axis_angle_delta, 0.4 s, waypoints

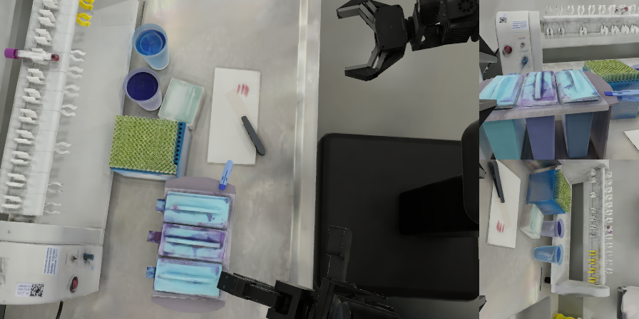R 255 -229 132, 96 13 -25, 13 -99 -1, 107. L 412 198 162, 90 -22 -38, -37 9 -92, 39. Camera 405 140 879, 1 -19 -98, -100 -6 0

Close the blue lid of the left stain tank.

left position: -2.6 0.2 1.2; rotation: -0.21 -0.64 0.74 0.1; gripper: 4.0
